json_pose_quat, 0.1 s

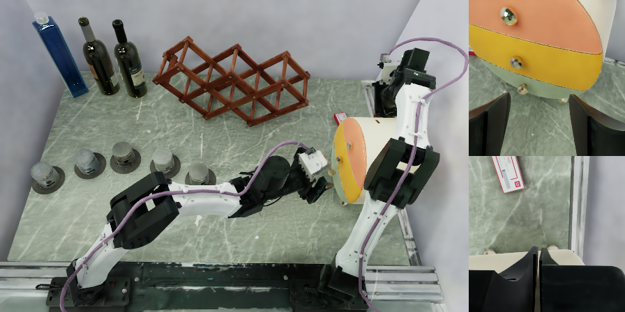R 485 -484 160, 51 -9 -86, -1 -100 9, 0. L 267 -287 178, 40 -92 -7, -92 -40 0, 59. Camera -150 -23 944, 52 -3 -85, 0 -100 4
{"right": {"position": [0.485, -0.484, 0.160], "rotation": [0.046, 0.964, 0.006, 0.262], "gripper": 0.000}, "left": {"position": [0.267, -0.287, 0.178], "rotation": [0.373, 0.611, -0.402, 0.571], "gripper": 0.059}}

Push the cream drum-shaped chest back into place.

{"right": {"position": [0.456, -0.482, 0.162], "rotation": [0.053, 0.972, 0.009, 0.228]}, "left": {"gripper": 0.060}}
